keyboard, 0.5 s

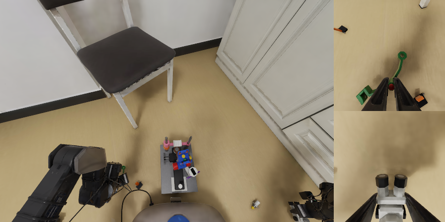R 625 766 -110, 0 99 -17, 100 -1 -2, 46. L -251 751 27, -9 97 24, 93 -1 38, 10. Camera 823, 0 86 51, 100 0 0

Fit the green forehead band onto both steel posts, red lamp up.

R> a19 r32 w39 i4 e4 j2 x18 L> d20 r47 w20 k2 e5 x10
